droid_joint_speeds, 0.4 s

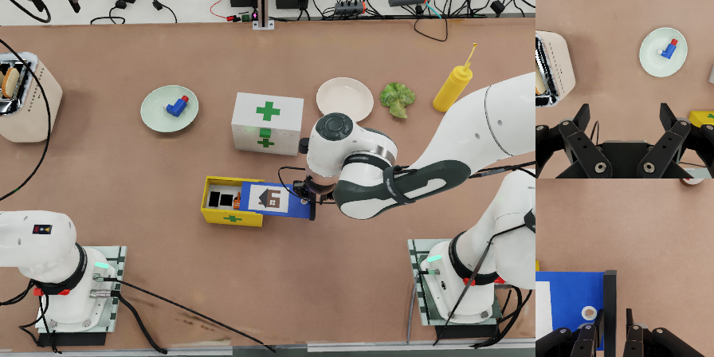R joints 69 -6 -2 -150 -1 144 74, 161 -134 126, -1 -1 -100, -11 -99 1, 27. L joints 1 -1 -3 -97 -1 95 3, 549 498 439, -1 -1 -100, -10 -99 1, 88. Camera -231 7 1070, 44 -1 -90, -3 -100 0

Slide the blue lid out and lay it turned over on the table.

[-0.01, -0.06, 0.00, -0.07, -0.01, 0.01, -0.01, 0.70, 0.00, 0.00, 0.00, 0.00, 0.00, 0.00, 0.00, 0.00]
